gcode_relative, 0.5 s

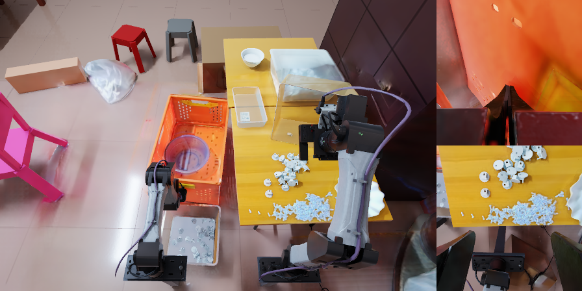R 276 -273 812, 51 0 -86, 2 -100 1, 87. L 418 198 181, 59 1 -81, 81 1 59, 0. Camera -114 28 1449, 55 -1 -84, 1 -100 2

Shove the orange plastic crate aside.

T2 G91 G1 X40.8 Y-1.2 Z2.2 A0.1 B-2.9 C-0.2 S0.0
